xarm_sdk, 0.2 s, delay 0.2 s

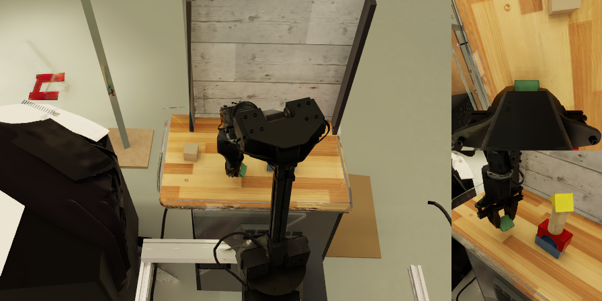R 237 65 51, -2 0 -100, 98 -20 -2, 29. Camera -298 70 809, 60 2 -80, 2 -100 0
arm.set_servo_cartesian([236.5, 64.9, 51.4, -178.7, 0.2, 78.5])
arm.set_gripper_position(443)

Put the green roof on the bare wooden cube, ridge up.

arm.set_servo_cartesian([241.7, 69.2, 64.9, -179.9, -0.5, 79.2])
arm.set_gripper_position(0)
